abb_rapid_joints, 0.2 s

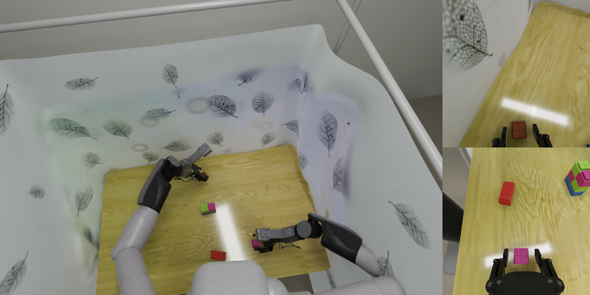R joints 38 79 -77 -121 30 13 35, 243 -123 51, 2 64 -77, 100 -3 0, 49. L joints -53 25 55 -62 -12 44 -51, 577 88 54, 25 -44 -86, -87 -49 0, 50. Camera 61 16 1225, 48 -2 -88, -9 -100 -2
T_ROB_R: MoveAbsJ [37.6,79.0,-77.4,-121.2,30.0,12.7,35.3], vmax, fine, tool0;
T_ROB_R: g_MoveTo 49.3;
T_ROB_L: MoveAbsJ [-53.2,24.7,55.0,-61.7,-11.7,44.2,-51.2], vmax, fine, tool0;
T_ROB_L: g_MoveTo 50.0;

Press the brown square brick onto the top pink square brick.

T_ROB_R: MoveAbsJ [37.7,79.1,-77.2,-121.2,30.0,12.4,35.3], vmax, fine, tool0;
T_ROB_R: g_MoveTo 50.5;
